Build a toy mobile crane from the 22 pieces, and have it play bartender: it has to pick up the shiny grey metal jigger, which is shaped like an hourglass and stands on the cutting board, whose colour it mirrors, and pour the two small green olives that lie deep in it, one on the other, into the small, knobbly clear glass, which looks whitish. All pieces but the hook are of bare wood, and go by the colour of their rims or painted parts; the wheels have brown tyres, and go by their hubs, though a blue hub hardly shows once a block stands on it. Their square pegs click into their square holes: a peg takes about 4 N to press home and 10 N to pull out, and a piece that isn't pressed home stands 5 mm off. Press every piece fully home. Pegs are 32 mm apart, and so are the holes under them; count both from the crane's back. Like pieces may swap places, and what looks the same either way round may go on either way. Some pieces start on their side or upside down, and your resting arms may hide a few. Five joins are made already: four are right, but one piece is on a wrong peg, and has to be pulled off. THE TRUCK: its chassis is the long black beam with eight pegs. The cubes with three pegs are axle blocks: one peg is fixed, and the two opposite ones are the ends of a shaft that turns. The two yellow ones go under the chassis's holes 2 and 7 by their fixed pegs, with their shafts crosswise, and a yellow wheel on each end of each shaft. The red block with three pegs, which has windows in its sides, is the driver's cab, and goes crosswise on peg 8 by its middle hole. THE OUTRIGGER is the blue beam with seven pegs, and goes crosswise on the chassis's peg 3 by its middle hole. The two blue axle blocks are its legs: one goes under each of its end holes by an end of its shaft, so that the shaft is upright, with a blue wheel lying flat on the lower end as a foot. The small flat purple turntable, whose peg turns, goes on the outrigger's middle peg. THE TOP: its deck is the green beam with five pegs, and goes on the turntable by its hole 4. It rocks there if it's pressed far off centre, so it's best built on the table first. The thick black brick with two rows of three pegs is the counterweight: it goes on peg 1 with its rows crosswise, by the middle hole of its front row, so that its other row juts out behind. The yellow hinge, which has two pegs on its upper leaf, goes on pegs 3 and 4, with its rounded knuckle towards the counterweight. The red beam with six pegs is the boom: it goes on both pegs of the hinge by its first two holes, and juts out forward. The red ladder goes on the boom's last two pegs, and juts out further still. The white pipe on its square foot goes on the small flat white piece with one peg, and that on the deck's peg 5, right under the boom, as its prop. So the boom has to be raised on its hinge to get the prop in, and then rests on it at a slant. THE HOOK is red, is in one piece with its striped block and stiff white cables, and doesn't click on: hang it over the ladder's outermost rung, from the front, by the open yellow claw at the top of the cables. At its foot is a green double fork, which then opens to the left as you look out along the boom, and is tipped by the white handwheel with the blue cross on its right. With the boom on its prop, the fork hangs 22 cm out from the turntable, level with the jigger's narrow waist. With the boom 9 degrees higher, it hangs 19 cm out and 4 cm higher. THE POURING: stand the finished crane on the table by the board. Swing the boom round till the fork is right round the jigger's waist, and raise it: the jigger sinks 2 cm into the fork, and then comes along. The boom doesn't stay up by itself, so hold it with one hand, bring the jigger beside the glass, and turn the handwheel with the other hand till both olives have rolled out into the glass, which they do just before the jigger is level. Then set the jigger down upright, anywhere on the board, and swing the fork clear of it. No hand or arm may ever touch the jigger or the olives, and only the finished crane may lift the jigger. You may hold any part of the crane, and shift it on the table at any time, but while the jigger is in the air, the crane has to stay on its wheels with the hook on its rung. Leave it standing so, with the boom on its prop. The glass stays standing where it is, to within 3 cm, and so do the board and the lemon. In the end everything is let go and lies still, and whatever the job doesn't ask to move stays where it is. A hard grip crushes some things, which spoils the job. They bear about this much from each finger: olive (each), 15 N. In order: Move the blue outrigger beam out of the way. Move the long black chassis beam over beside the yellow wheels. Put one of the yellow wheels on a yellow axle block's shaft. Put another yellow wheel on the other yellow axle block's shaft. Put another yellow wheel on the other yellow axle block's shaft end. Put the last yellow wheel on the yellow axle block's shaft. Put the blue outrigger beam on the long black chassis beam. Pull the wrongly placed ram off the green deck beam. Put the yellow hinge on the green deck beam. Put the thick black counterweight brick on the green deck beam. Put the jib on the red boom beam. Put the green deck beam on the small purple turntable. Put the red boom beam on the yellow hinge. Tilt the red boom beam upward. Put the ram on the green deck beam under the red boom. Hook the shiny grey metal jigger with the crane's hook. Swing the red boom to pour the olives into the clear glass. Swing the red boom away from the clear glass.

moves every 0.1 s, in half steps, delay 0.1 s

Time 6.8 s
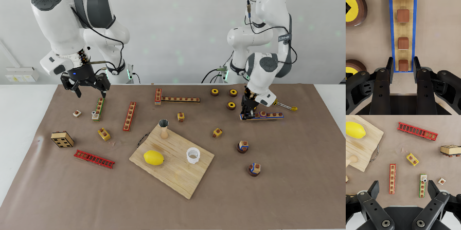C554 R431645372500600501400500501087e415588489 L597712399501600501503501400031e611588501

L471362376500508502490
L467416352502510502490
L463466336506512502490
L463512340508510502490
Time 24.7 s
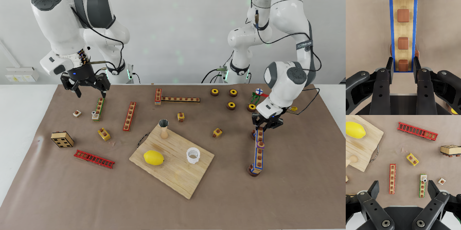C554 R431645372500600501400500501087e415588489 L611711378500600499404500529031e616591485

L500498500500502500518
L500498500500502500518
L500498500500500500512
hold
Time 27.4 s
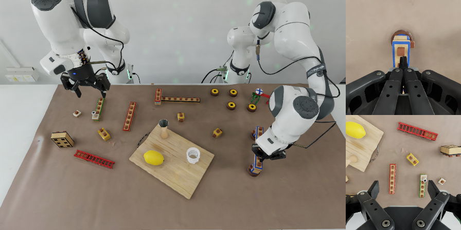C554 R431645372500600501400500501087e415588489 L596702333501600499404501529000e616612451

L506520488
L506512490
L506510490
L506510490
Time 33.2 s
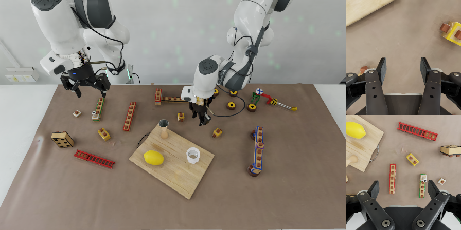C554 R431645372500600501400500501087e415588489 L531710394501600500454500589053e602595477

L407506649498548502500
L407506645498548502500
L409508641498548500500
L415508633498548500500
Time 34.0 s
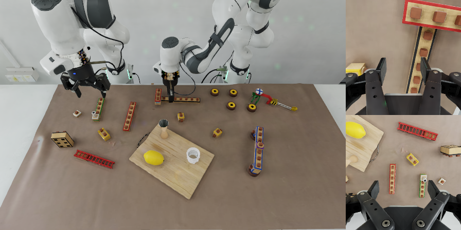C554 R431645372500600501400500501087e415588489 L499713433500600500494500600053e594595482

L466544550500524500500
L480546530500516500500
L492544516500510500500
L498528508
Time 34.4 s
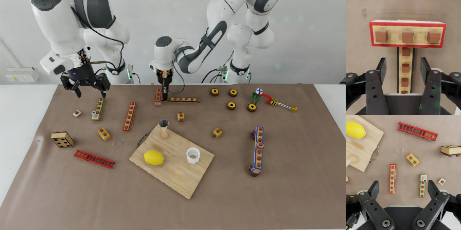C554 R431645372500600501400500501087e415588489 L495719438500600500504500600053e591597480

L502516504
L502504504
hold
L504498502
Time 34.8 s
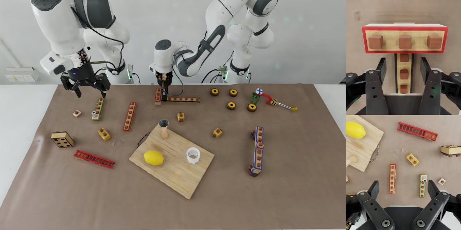C554 R431645372500600501400500501087e415588489 L494721438500600500505500600053e591598478

L504498502
L504498504
L504498504
L506500504
L506500502
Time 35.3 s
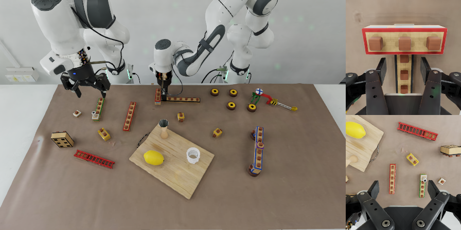C554 R431645372500600501400500501087e415588489 L494721439500600500505500600053e590598478

L508500500
L508498500
L508498500
L506496500
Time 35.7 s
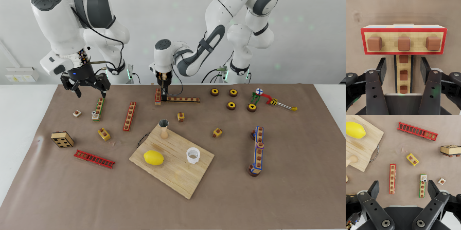C554 R431645372500600501400500501087e415588489 L494721439500600500505500600053e590598478

L506496500
L504494500
L502496500
hold
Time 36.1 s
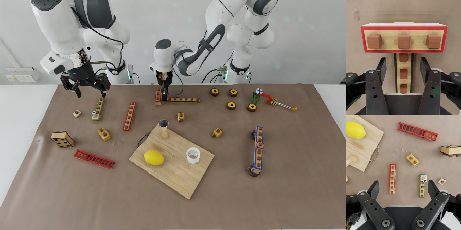C554 R431645372500600501400500501087e415588489 L495721439500600499505501600053e591597479

hold
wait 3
L498510500
L498518500
L498522500
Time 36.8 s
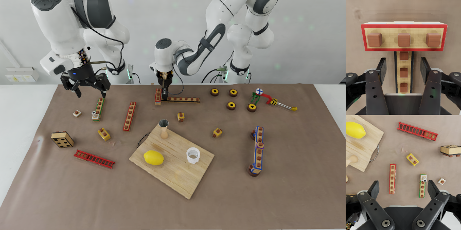C554 R431645372500600501400500501087e415588489 L495721439500600499505501600053e591597479

L496522500
L494524500
L492528500
L490530500
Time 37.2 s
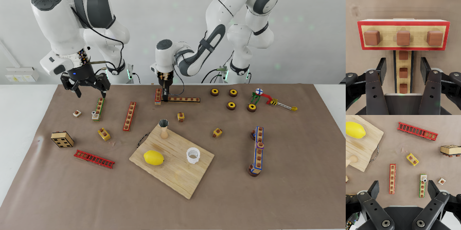C554 R431645372500600501400500501087e415588489 L496723439500600498505502600053e591597479

L490530500
L488526500
L486522500
L486518500
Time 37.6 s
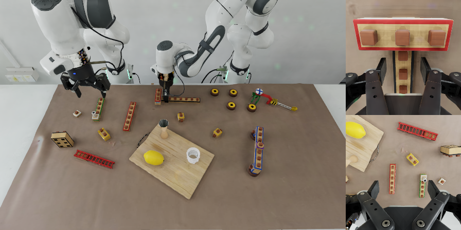C554 R431645372500600501400500501087e415588489 L497724439500600498505502600053e590598479

L486516500
L486514498
L488510498
L488504496502500502460
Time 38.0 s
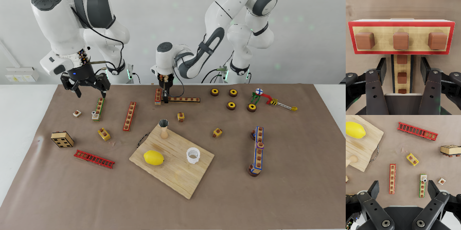C554 R431645372500600501400500501087e415588489 L496726439500600499505501600053e590598477

L492498496502500500460
L496496498500500500460
L500494498500500500464
L504496500500500500468
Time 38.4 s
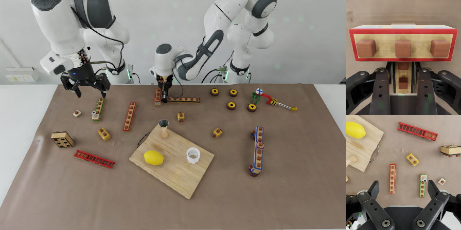C554 R431645372500600501400500501087e415588489 L494727439499600499505501600032e589599476

L504496500500500500468
L504496500500500500468
L504496500
L504496500
L504496500
L504496500
L504496500
L504496500
L504496502
L502496502
L502496502
L502496502
L502496502
L504496502
L504496502
L504498502
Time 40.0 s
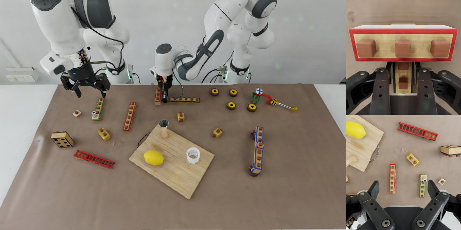C554 R431645372500600501400500501087e415588489 L494726438499600499505501600032e589599476

L504498502
L504500504
L504502504
L502502504
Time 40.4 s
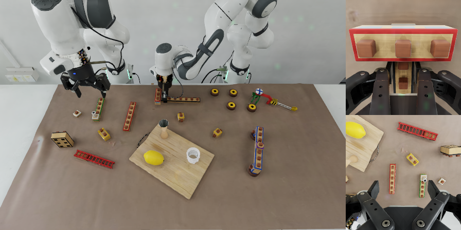C554 R431645372500600501400500501087e415588489 L495726439499600499505501600032e589599476

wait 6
L498484500
L498470500
L506440492500494500490
L514414484500486498490
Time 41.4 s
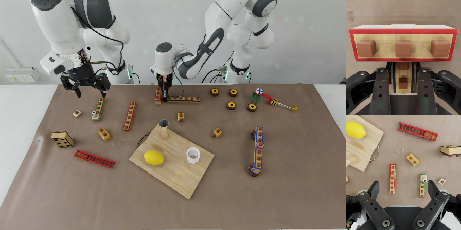C554 R431645372500600501400500501087e415588489 L495724439499600500504500600032e591597479

L536390464498466498490
L552374446498448498490
L571394433496430498490
L581420425496418498490
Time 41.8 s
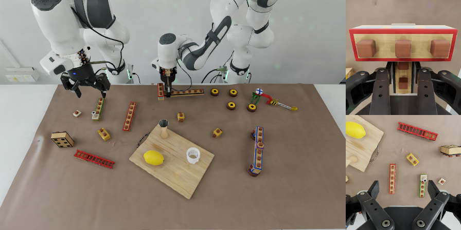C554 R431645372500600501400500501087e415588489 L501707434499600500483499599032e595593487

L585456421498410498490
L589484423500408498490
L589500423500406498490
L589506425502406500490
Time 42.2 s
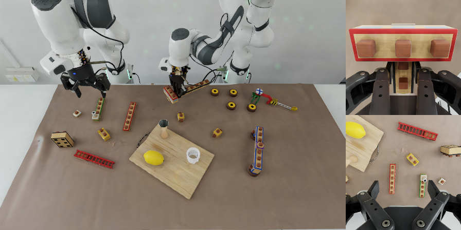C554 R431645372500600501400500501087e415588489 L514701422500600499442501581032e600590493

L587506425500406500490
L587504425500406500490
L587502425498406500490
L585500425498406500490
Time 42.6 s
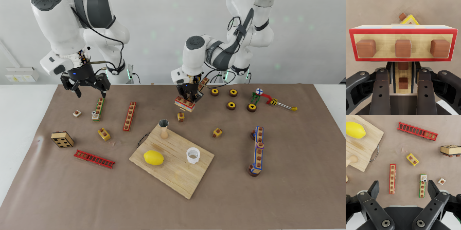C554 R431645372500600501400500501087e415588489 L528701410501600500411500546032e602590492

L585502425498406500490
L585502425498406500490
L583504423498406500490
L583506421498406500490
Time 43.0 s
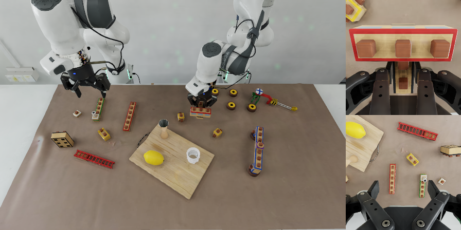C554 R431645372500600501400500501087e415588489 L542701399501600500400501500032e604590491

L577510421498410500490
L571514421498414500490
L561528422500424498490
L551540426500432498490
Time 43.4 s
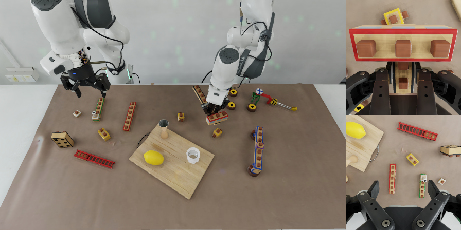C554 R431645372500600501400500501087e415588489 L555701390500600500410500457032e606590489

L534560434500448498490
L522574442500462498490
L510574454500476496490
L502568464500486496490
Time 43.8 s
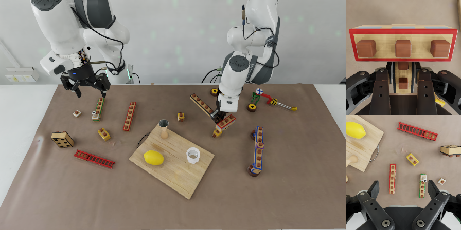C554 R431645372500600501400500501087e415588489 L560707385499600501421500439032e607591485

L498550470500492496490
L498536472498494496490
L500524474498496494490
L502520474498496494490
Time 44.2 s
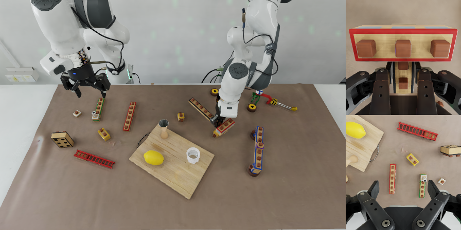C554 R431645372500600501400500501087e415588489 L560711385499600501422500437032e607593482

L502520474498496494490
L500520474498496494490
L498518476
L494516482
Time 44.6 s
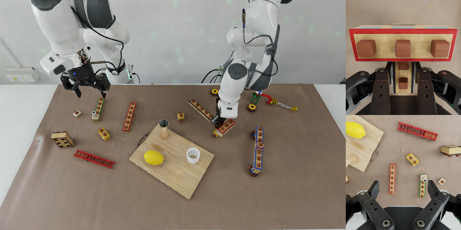C554 R431645372500600501400500501087e415588489 L561712383501600500423501436032e607593480

L494510488
L496504496
hold
L500494504
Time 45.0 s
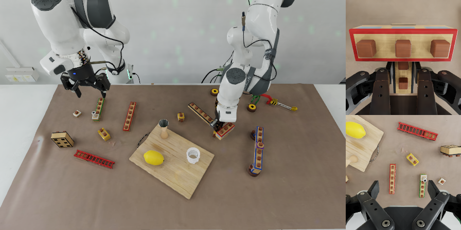C554 R431645372500600501400500501087e415588489 L560714381501600501423501436032e607594477

L502494504
L504494504
L504494504
L504494504
L504494504
L504494504
L504494504
L504496506
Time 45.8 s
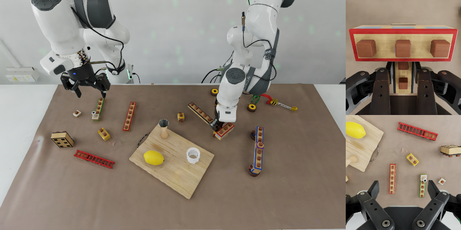C554 R431645372500600501400500501087e415588489 L560714381501600500423501436032e607594477

L504498506
L504500506
L504502508
L504502508
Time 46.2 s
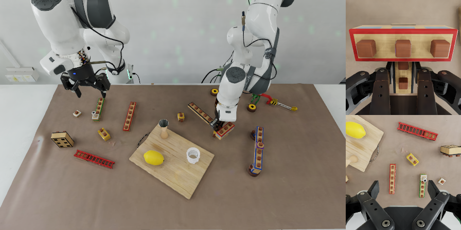C554 R431645372500600501400500501087e415588489 L560713381501600500423501436032e607594478

L504502506
L502500504
hold
hold
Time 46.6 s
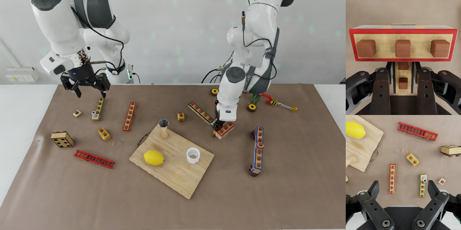C554 R431645372500600501400500501087e415588489 L560713382501600500423501436032e607594478

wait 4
L500504500
L498508498502498500490
L498510498502496500490
L498512498
L496514496
L496514496502496502490
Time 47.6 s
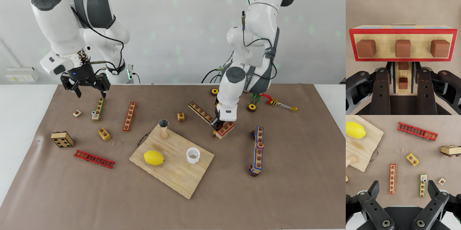C554 R431645372500600501400500502087e415588489 L560714382502600501424502435032e607594478

L494514494
L494516494
L492516494
L492516492500496502490
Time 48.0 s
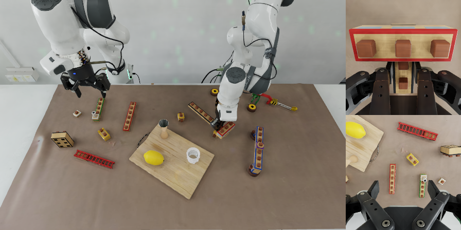C554 R431645372500600501400500502087e415588489 L561714382502600501424502435032e607594478

L492516492
L490516492
L490516490
L490514490
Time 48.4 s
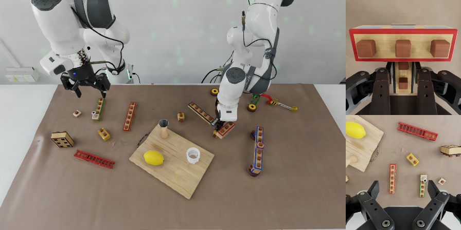C554 R431645372500600501400500502087e415588489 L561714383502600502425503434032e607594478

L490514488
L492514490
L492510492
L494506494
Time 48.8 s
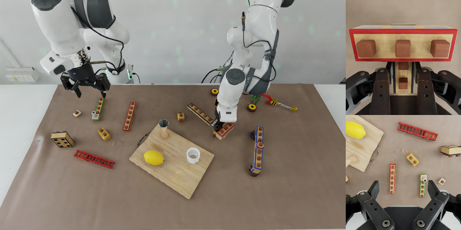C554 R431645372500600501400500502087e415588489 L560716382501600501426502433032e607594477

L496500494
L498498494
L500498496
L500498496
hold
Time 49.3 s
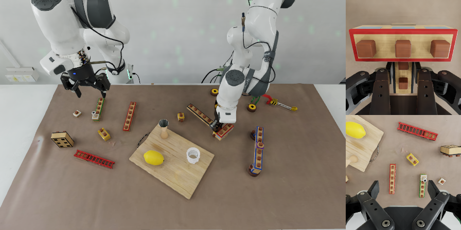C554 R431645372500600501400500502087e415588489 L560717382501600501426501433032e607595476

L500500498
hold
hold
L502502502
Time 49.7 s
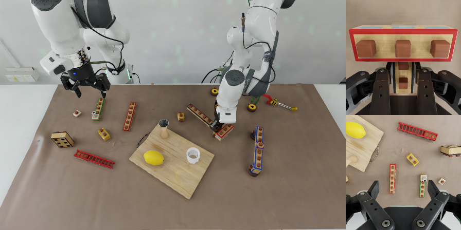C554 R431645372500600501400500502087e415588489 L560717381501600501426501433032e607595476

L502504502
L502504502
L502506502
L502508502
L502510502
L502510502
L502510502
L502510502
L502510502
L502510502
L502510502
L502510502
L502510502
L500500502
L500492502
L500486502502498500490
L500482504502496500490
L500482502
L498482502
L498482502
L498484502
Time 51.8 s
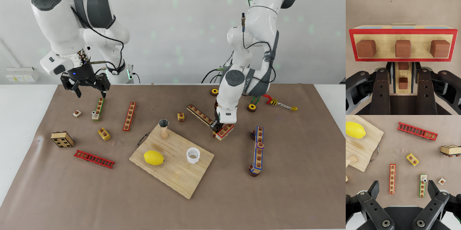C554 R431645372500600501400500502087e415588489 L560716381501600501426502432032e607595476

L498484502
L496484504
L496486504
L498488504
L498490506
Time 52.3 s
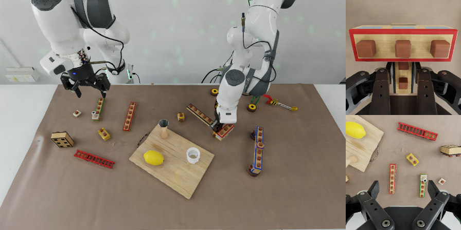C554 R431645372500600501400500502087e415588489 L560715381501600502426502432032e607595476

L500492506
L500494508
L500494508
L500496506
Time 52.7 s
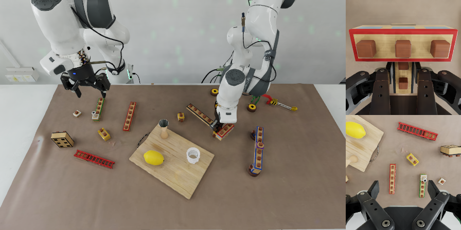C554 R431645372500600501400500502087e415588489 L560714381501600502427502432032e607595476

L500498506
L502500506
L502502506
L502504504
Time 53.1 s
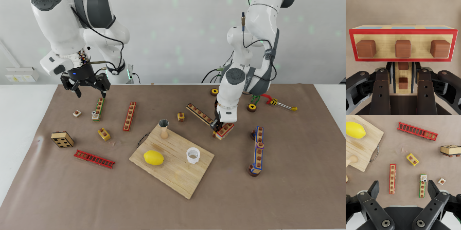C554 R431645372500600501400500502087e415588489 L559714381501600502427502432032e607595477

L502502504
hold
hold
hold
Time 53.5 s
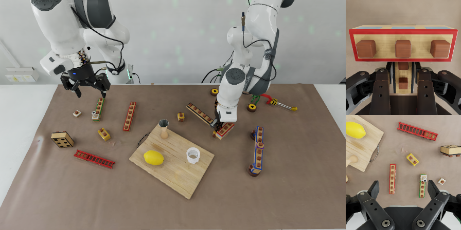C554 R431645372500600501400500502087e415588489 L560714382501600502427502432032e607594477

hold
hold
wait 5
L500504498
L500506498
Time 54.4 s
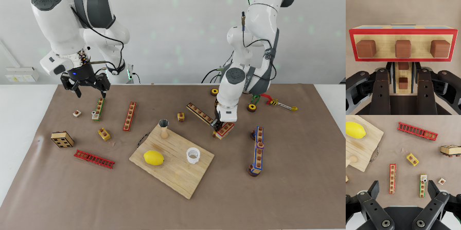C554 R431645372500600501400500502087e415588489 L560714382501600502427502432032e607594477

L500508498
L500508496
L500508496502498500490
L500508496
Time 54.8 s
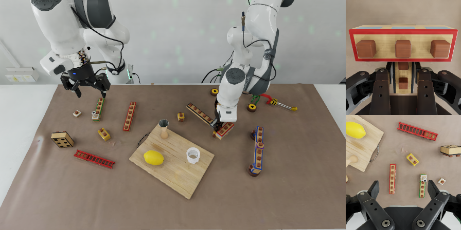C554 R431645372500600501400500502087e415588489 L560715382501600502427502432032e607594477

L500510496
L500510496
L500512494
L500512494
L498512494
L498512492
L498512492
L498512492
L498512492
L498512492
L498512492
L498508492
L500504492
L500500492
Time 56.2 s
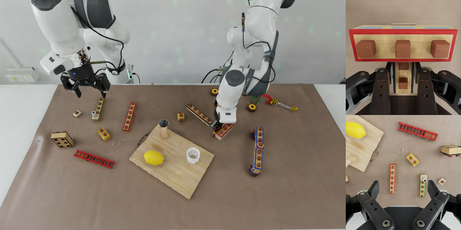C554 R431645372500600501400500502087e415588489 L559717382501600502427502432032e607595476

L500500494
L500500496
hold
hold
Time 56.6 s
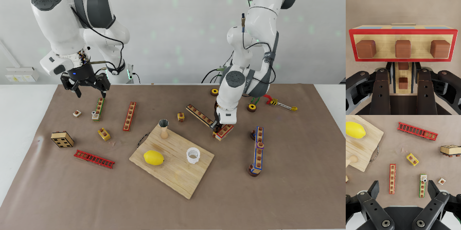C554 R431645372500600501400500502087e415588489 L559717381500600502427502431032e607595475

hold
L502500500
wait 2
L502502502
hold
L502504502
L502506502
